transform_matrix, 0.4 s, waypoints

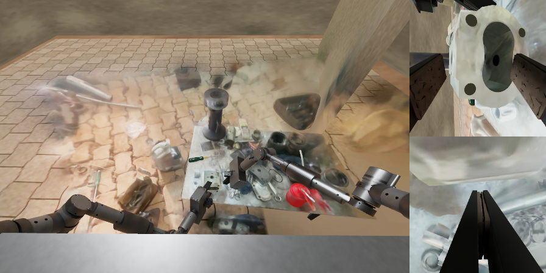R 526 -111 46, 0 41 -91, 100 -7 -4, 0. L 469 -12 85, 84 -41 -36, -38 2 -92, 62. Base. Camera 85 2 919, 67 1 -74, 1 -100 0
right matrix: 0.082 0.997 -0.005 0.526 0.910 -0.073 0.408 -0.111 0.407 -0.038 -0.913 0.046; gripper: 0.000
left matrix: -0.387 -0.382 0.839 0.469 -0.912 0.024 -0.410 -0.012 0.136 -0.924 -0.357 0.085; gripper: 0.062
base: 0.000 0.000 0.000

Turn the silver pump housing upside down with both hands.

left matrix: -0.387 -0.382 0.839 0.454 -0.912 0.023 -0.410 -0.004 0.137 -0.924 -0.357 0.086
